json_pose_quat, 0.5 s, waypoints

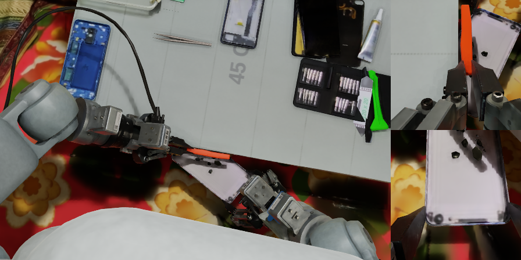R 201 -47 -46, 28 55 -79, 89 -45 0, 75. L 247 59 8, 4 -78 -63, -100 -5 0, 7. Camera 109 17 1053, 17 4 -98, 21 -98 0
{"right": {"position": [0.201, -0.047, -0.046], "rotation": [0.169, -0.806, -0.495, -0.277], "gripper": 0.075}, "left": {"position": [0.247, 0.059, 0.008], "rotation": [0.296, 0.655, -0.621, 0.312], "gripper": 0.007}}

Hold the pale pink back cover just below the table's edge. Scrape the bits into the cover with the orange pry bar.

{"right": {"gripper": 0.062}, "left": {"position": [0.245, 0.059, 0.020], "rotation": [0.294, 0.655, -0.622, 0.314], "gripper": 0.000}}
